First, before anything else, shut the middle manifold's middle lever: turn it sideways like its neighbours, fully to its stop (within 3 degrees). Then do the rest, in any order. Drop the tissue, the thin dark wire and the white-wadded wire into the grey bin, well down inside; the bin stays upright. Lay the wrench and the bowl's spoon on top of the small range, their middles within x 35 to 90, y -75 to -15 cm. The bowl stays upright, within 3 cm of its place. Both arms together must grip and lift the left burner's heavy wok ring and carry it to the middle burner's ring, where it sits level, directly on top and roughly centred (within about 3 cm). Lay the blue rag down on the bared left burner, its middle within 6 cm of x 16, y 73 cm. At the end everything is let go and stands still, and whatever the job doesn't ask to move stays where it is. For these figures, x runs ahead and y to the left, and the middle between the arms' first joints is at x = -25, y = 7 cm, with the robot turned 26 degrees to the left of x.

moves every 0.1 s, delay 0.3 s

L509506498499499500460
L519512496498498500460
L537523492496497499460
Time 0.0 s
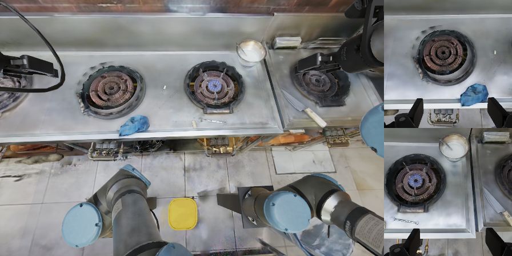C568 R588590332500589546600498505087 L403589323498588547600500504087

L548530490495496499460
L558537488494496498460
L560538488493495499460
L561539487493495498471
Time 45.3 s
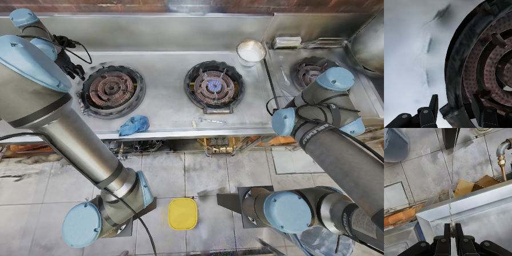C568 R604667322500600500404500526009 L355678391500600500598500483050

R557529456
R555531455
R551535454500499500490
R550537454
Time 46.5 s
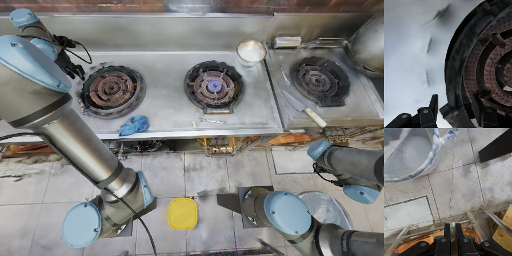C568 R664703271500600500402500522009 L355678391500600500598500483050

R540547452500498500490
R540547452
R540547453
R540547453500499500490
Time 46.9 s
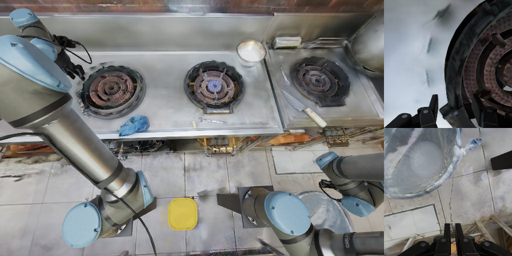C568 R679720254500600500402500521009 L355678391500600500598500483050

R538545454
R536543456
R528534466500499500490
R521527474
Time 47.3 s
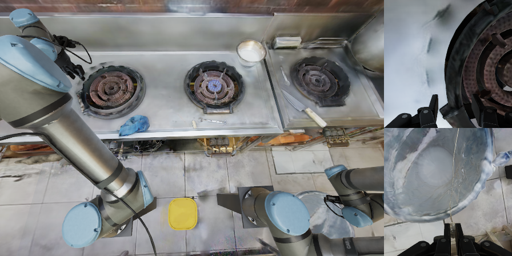C568 R694737237500600500402500519009 L355678391500600500598500483050

R509514487
R503507494
hold
hold
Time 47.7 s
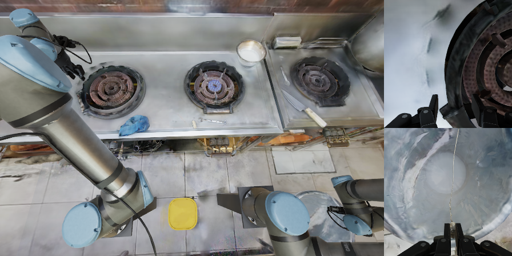C568 R703748226501600500402501518009 L355678391500600500598500483050

R499500500500500501530
R499499500500500501530
R500499500500500500530
R502499500500500499518
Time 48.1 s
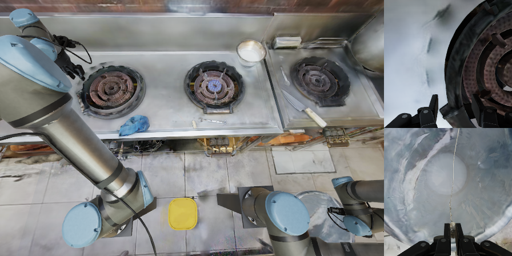C568 R704749224500600500402500518009 L355678391500600500598500483050

R495492507500499499505
R488485514
R476471529
R471463538
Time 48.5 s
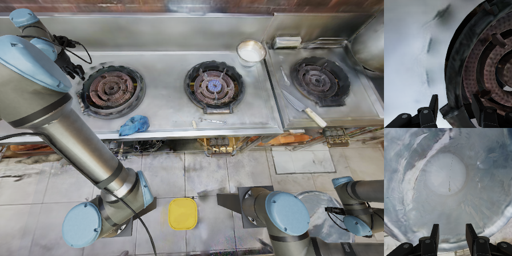C568 R704749224500600500402500518039 L355678391500600500598500483050

R464456546500499500500
R462455546500498500500
R460454547
R460454547500498499500
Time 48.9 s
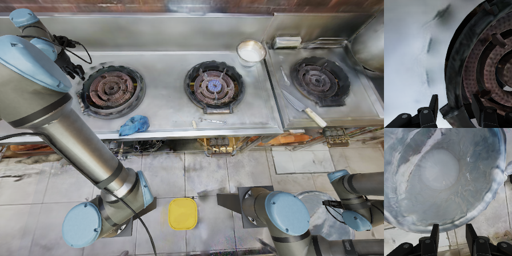C568 R695739235500600500401500517039 L355678391500600500598500483050

R461454548
R461454548500498500500
R461454548
R460454547500498500500
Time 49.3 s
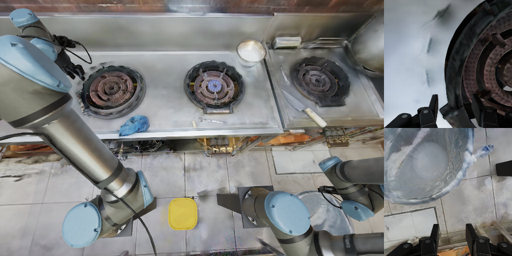C568 R680722252500600500401500515039 L355678391500600500598500483050

R459454548
R460454548500498499500
R459454547
R458455546500498500500
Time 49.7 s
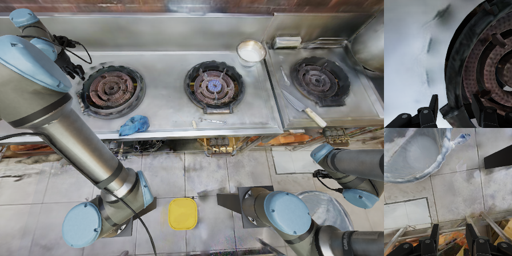C568 R665705270499600500401499513039 L355678391500600500598500483050

R455457545
R453458545500498500500
R447462543
R445464541501498499500
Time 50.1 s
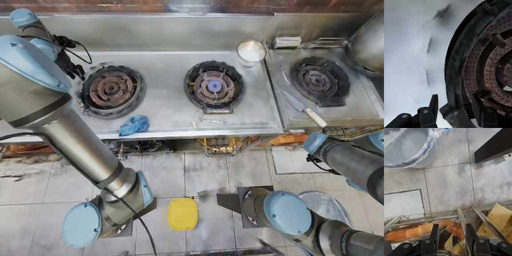C568 R650689286500600500401500510039 L355678391500600500598500483050

R440469537
R438471535501498499500
R433476531
R432478529500498500500
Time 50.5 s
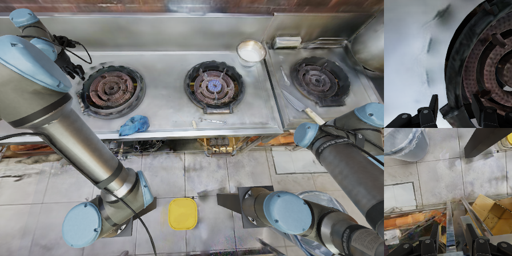C568 R631675302500600500400500508039 L355678391500600500598500483050

R429484524
R428486522500498500500
R425491517
R425493515500498500500
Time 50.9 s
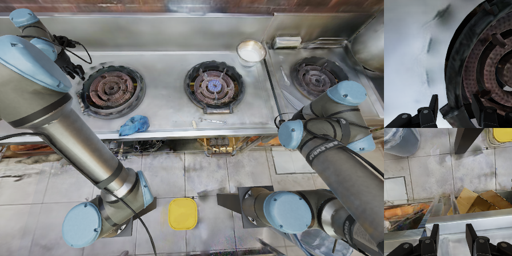C568 R606667313500600500400500506039 L355678391500600500598500483050

R424497512
R424498512500498500500
R423499511
R423498512501498500500
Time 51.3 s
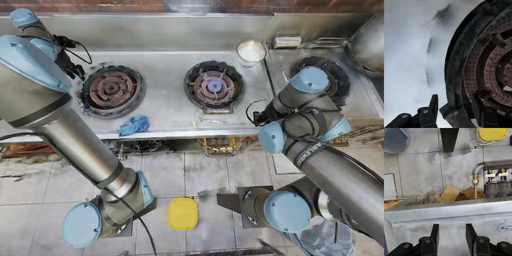C568 R579664319500600500400500504039 L355678391500600500598500483050

R423502511
R424505511501498500500
R425514511
R426519511
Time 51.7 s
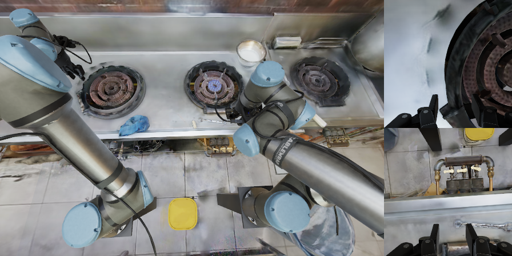C568 R554663323500600500400500503039 L355678391500600500598500483050

R431527510
R435530509
R451528507
R464522506
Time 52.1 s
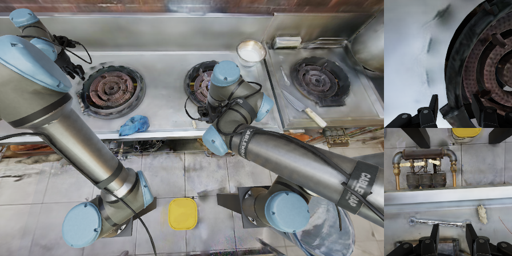C568 R524668327500600500400500501039 L355678391500600500598500483050

R483511503
R492504502
hold
hold
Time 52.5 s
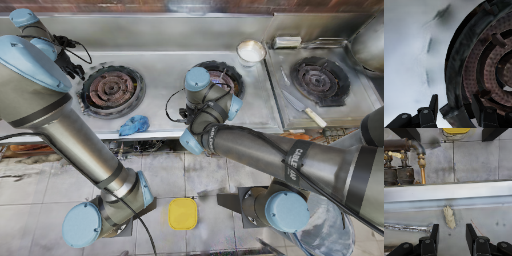C568 R507678330500600500400500501039 L355678391500600500598500483050

R503506502
R506513504500502500500
R508523504
R506528503500503500500
R503528501
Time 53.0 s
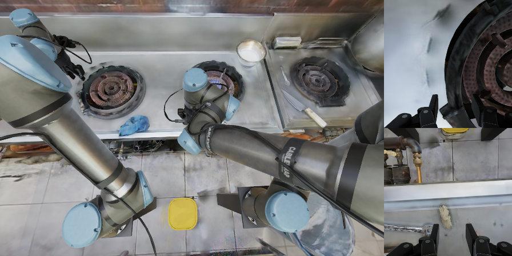C568 R506679330500600501400500501039 L355678391500600500598500483050

R502524501
R501514500
R501506500
R500501500500500500460
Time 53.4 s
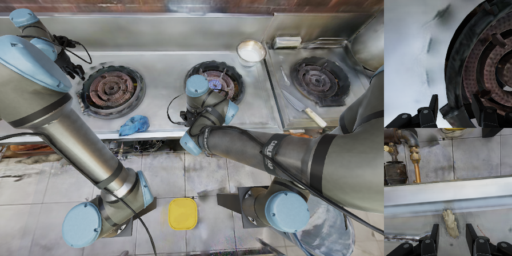C568 R508687331500600501400500504039 L355678391500600500598500483050

R500502500500500500460
R500502500500500500462
R500501500500500500479
R501500500500500500494
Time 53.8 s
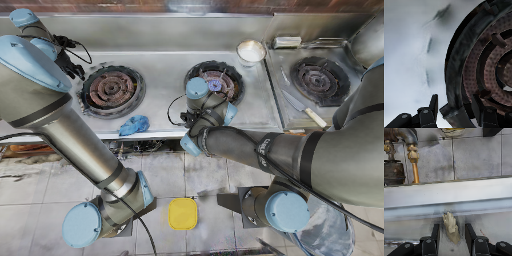C568 R508691331500600501400500504038 L355678391500600500598500483050

R501500500500500500494
R501492500500500500494
R500483500
R499468500
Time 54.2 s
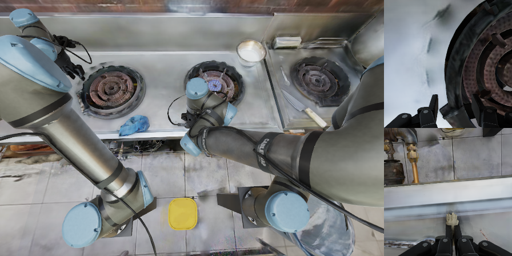C568 R508691331500600500400500504006 L355678391500600500598500483050

R499460500
R499462501
R499471501
R499485501
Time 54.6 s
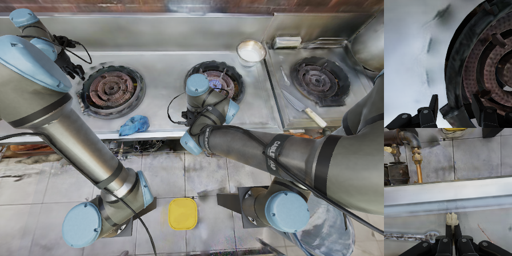C568 R509684331501600500400501504006 L355678391500600500598500483050

R499493500
hold
hold
R510494498500499500494
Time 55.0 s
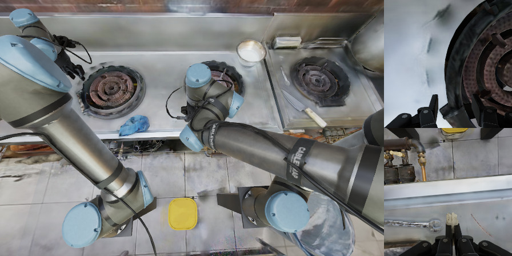C568 R509675331500600500400500504006 L355678391500600500598500483050

R521489497500498500494
R542483494500496500494
R554479492500495500494
R567478490500495500494
R570480489500495500494
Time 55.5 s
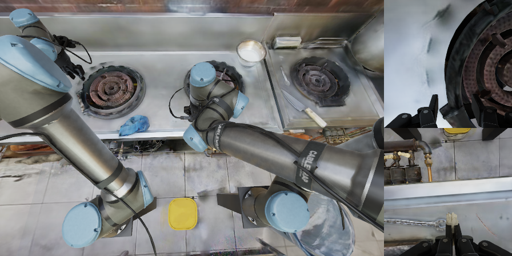C568 R513672330500600500400500502006 L355678391500600500598500483050

R573486488500494500494
R573489488500494500494
R575495488500494500494
R575498488500495501494
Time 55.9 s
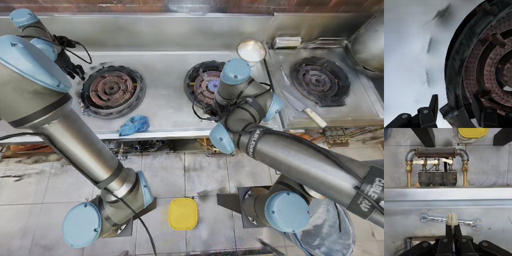C568 R537665327500600500400500496006 L355678391500600500598500483050

R575501488500494500494
R574501488499494500494
R575502487499494500494
R575503486500494500494
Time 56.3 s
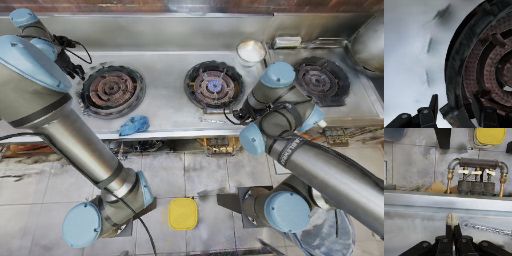C568 R565663323500600501401500488006 L355678391500600500598500483050

R573506483500494500494
R572508481500494500494
R570512475500494500494
R568516472500494500494
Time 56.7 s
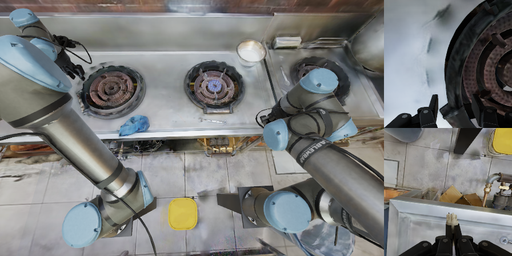C568 R592664318500600500402500480006 L355678391500600500598500483050

R564521467500493500494
R562524464500493500494
R557528459500493500494
R554530456500494500494
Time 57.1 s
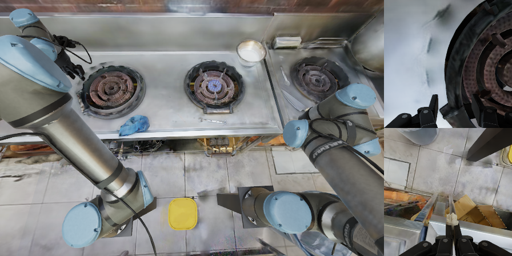C568 R615668310500600500404500474006 L355678391500600500598500483050

R548534453500494501494
R545536451500494501494
R540539449500494500494
R537540447500494500494
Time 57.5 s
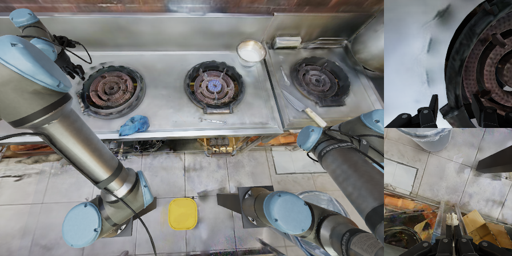C568 R639679294500600500406500465005 L355678391500600500598500483050

R534541447500494500494
R534542447499494500494
R534542446499494500494
R534542445500495500494
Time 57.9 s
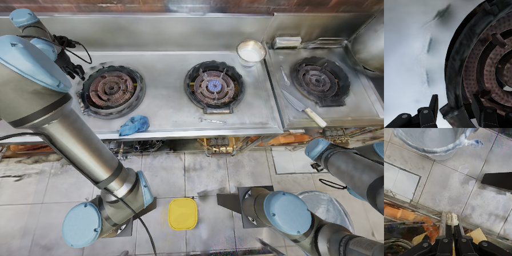C568 R654693275500600501409500457005 L355678391500600500598500483050

R534541447500495500494
R534541448500494500494
R535541447500494500494
R535541446500494500494
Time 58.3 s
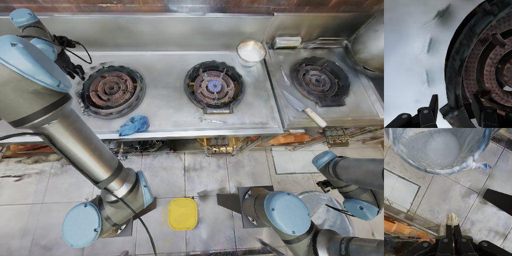C568 R666708255500600500413500451005 L355678391500600500598500483050

R534542447500494500494
R534542447500494500494
R534542446500494500494
R534541447500495500494
